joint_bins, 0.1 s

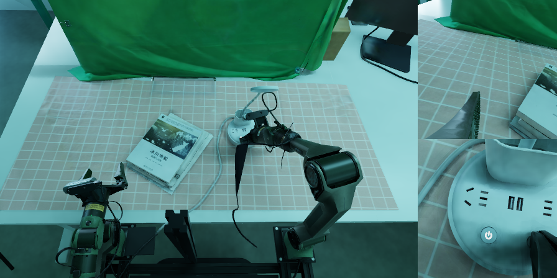R joints 17 100 -49 1 12 -2, 377 -180 43, 49 14 -86, 29 -96 0, 0. L joints 1 -4 2 7 18 -16, 176 318 148, 97 11 -23, 15 -97 18, 100. Camera -124 -2 889, 49 -1 -87, 2 -100 2

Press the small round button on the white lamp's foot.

128 128 128 128 128 128 0 128 128 128 128 128 128 255
